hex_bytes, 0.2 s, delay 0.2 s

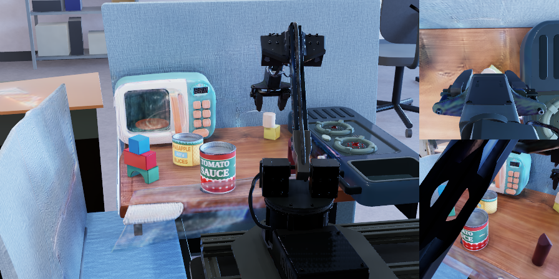R 140 358 1212, -6 94 35, 99 1 15, 47. Camera 442, 0 35 94, 100 1 0

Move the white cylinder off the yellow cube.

7E182D85D7D983081D4F8
